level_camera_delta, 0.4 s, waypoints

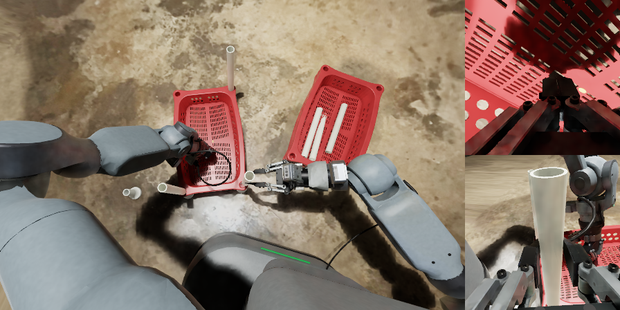R 46 577 64, -93 36 1, 1 -1 100, 25. L -85 862 219, 33 93 15, -69 13 71, 0. Camera 903, 0 97 22, 100 0 0

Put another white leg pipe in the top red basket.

R551504522519490478475 L497474494499501500540
